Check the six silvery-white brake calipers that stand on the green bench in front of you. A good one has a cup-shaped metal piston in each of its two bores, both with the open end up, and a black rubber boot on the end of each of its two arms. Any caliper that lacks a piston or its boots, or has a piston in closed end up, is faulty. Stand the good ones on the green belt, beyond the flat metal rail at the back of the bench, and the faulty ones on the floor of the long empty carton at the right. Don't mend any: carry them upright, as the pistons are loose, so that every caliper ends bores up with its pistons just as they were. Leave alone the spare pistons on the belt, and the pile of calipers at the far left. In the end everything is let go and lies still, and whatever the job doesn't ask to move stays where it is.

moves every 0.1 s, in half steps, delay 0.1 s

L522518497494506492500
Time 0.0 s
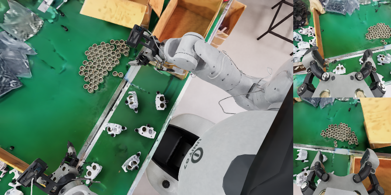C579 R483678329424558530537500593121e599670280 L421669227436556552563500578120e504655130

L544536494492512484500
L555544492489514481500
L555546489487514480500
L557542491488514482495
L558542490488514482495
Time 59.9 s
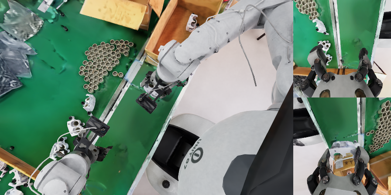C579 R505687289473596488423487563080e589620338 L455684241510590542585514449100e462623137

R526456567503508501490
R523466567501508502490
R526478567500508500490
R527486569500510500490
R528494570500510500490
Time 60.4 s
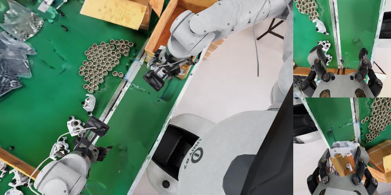C579 R512677305472596490428486567080e604611338 L455684241510590542585514449100e462623137

R528496570500510500490
R531500571500510500490
R531504571500510500490
R531514571502510499490
R532520570502510499490
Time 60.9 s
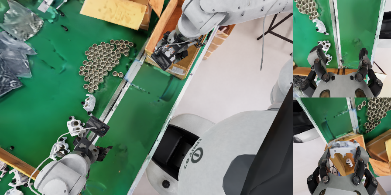C579 R518677322471595492433486572080e615606334 L455684241510590542585514449100e462623137

R533532564499510498490
R531540561499510498490
R529546558499510498490
R529550555499508498490
R530554552501508497490
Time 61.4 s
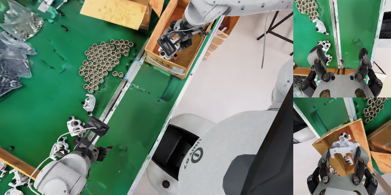C579 R524685337470595494438485577080e620603332 L455684241510590542585514449100e462623137

R529556550501508497490
R527556547499506498490
R527556547499506498490
R527558544
R527560544498504497490
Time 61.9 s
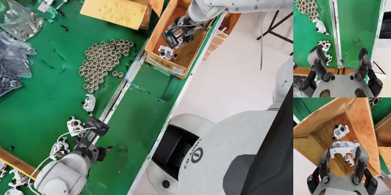C579 R530697349470595496442485580080e620604332 L455684241510590542585514449100e462623137

R526562543498506497490
R523562542
R523564538499504498490
R522566536
R516558523
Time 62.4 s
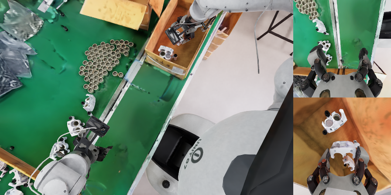C579 R535712360470595496444485582080e616608334 L455684241510590542585514449100e462623137

R511550509
R506538501
R504530499
R504518502502502499514
R504510499502502499509
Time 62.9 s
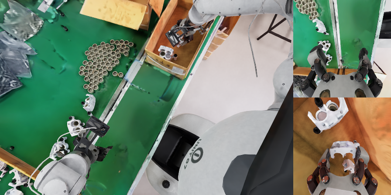C579 R536721362470595497445485582080e612612335 L455684241510590542585514449100e462623137

R506504498499500498519
R505502497499500498512
R504478499499500498508
R504454499
R502424503
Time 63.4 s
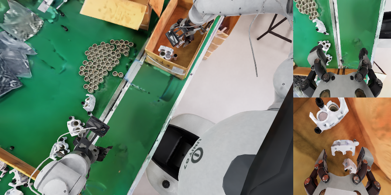C579 R536718362471596497445486582099e613611334 L455684241510590542585514449100e462623137

R501408502
R499400503
R499400503
R499402503
R499404503
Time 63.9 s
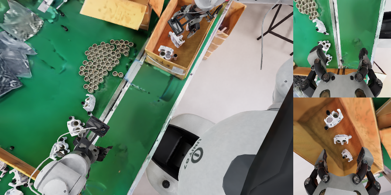C579 R536695362471596496445487582099e620604332 L455684241510590542585514449100e462623137

R499444503
R499482503
R504502499
R504504499
R504504499
R504504499
R504504499
R504502499
R502502499
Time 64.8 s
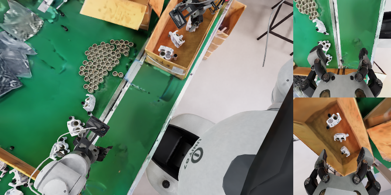C579 R536685362470596497445486582099e623601330 L455684241510590542585514449100e462623137

hold
hold
hold
hold
hold
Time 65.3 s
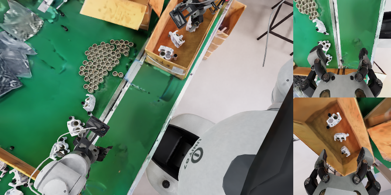C579 R536685362471596497445486582099e623601330 L455684241510590542585514449100e462623137

hold
hold
hold
hold
hold
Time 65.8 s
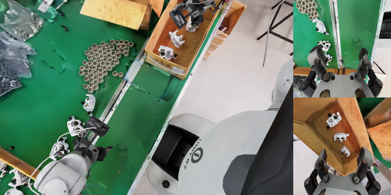C579 R536685362471596497445486582099e623601330 L455684241510590542585514449100e462623137

hold
hold
hold
hold
hold
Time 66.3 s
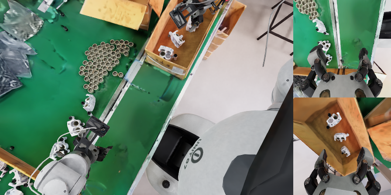C579 R536685362471596497445486582099e623601330 L455684241510590542585514449100e462623137

done
